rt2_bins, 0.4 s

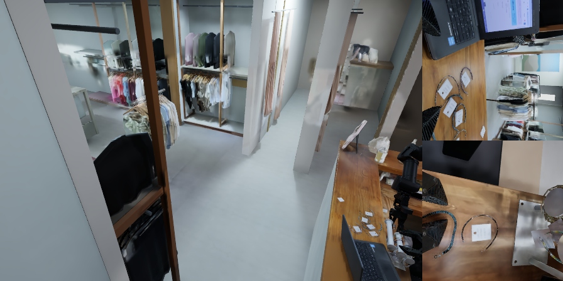R 162 -72 17, -4 50 -87, 99 10 1, 23. L 266 234 265, 96 -11 -27, -11 -99 1, 95. Camera 736 1423 1361, 40 -76 -51, -88 -47 0

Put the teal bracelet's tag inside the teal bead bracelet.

0 129 128 130 128 128 128 191 128 128 128 128 128 128 0
